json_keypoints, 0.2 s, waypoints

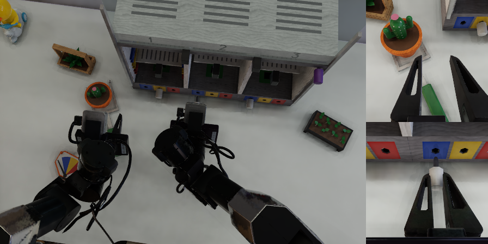R 398 52 28, 88 5 -47, 5 -100 0, 14. L 331 235 81, 87 4 -49, 5 -100 0, 33. Camera 147 42 855, 25 4 -97, 16 -99 0
{"right": {"points": [291.8, 46.1, 84.5, 396.8, 69.0, 28.5, 398.6, 34.9, 28.4]}, "left": {"points": [226.3, 229.7, 140.2, 331.8, 208.1, 81.0, 329.3, 261.1, 81.0]}}

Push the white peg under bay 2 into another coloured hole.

{"right": {"points": [296.6, 46.0, 80.2, 403.1, 60.5, 25.8, 404.0, 40.5, 25.9]}, "left": {"points": [226.2, 229.7, 140.2, 331.8, 207.8, 81.1, 329.2, 261.6, 81.0]}}
